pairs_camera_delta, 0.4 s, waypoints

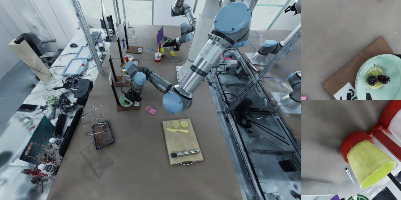R 181 -667 1592, -75 2 66, -65 17 -74, 43. L -143 0 1094, -26 47 84, -82 -57 7, 25. Camera 996, 2 -59 -80

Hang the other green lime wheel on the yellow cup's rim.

R: position x=-9 y=+5 z=-17 rotation rx=+8.5 ry=-0.2 rz=-4.6 grip=-40 | L: position x=+0 y=+0 z=+0 grip=+1
